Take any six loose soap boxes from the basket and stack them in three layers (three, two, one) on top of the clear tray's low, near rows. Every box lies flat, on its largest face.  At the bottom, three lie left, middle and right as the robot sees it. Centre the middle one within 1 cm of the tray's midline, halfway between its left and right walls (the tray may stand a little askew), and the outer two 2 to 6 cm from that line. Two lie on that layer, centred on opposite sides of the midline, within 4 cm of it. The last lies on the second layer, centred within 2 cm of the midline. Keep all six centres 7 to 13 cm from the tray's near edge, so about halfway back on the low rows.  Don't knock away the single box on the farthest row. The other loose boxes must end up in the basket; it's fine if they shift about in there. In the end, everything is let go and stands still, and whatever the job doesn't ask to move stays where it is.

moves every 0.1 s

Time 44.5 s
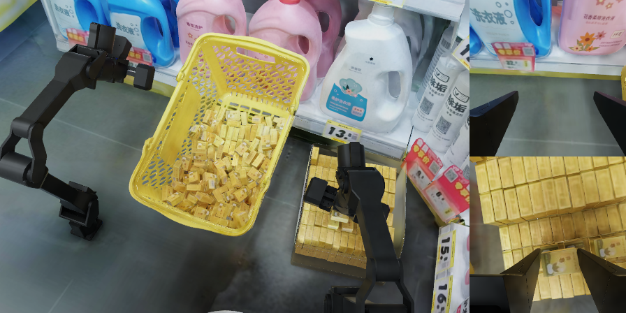C550 R569733397507593535591508460039 L436698488528565571593500464086

R500506500
R500502500
hold
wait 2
R499502499
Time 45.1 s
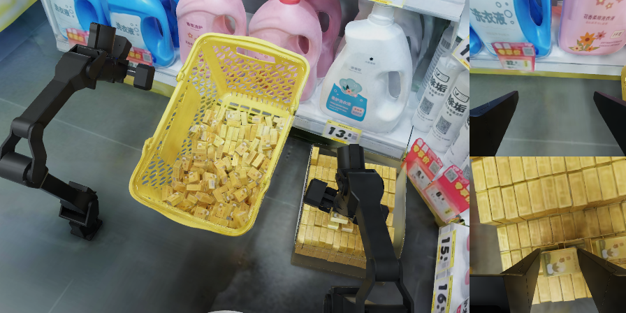C550 R569734397507593535591508460039 L436698488528565571593500464086

R498504498
R499503499500500500514
R500501500500500500513
R500500500500500500508
